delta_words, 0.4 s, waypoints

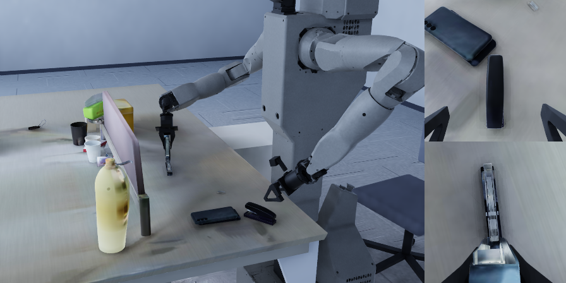R -208 797 2114, 5 84 -53, -100 2 -6, 27. L 215 767 1564, -61 68 42, 57 0 82, 89. Camera 887, 0 34 94, 100 0 0

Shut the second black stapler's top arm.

R left 2 up 3 near 31 tipaway 14 ccw 1 tipleft 2 close 4 L left 2 up 1 near 1 tipleft 1 open 1
